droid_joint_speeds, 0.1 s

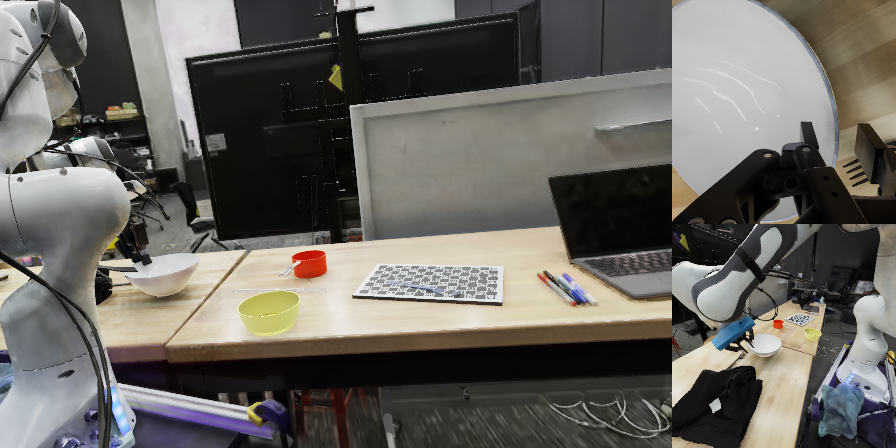R joints 49 24 -10 -110 -13 111 61, 439 284 72, -11 -45 -89, 22 86 -46, 32. Camera -376 -596 375, 90 37 -23, 36 -93 -11

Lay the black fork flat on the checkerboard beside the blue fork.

[0.00, 0.02, 0.05, 0.24, 0.11, -0.16, 0.19, 0.64]
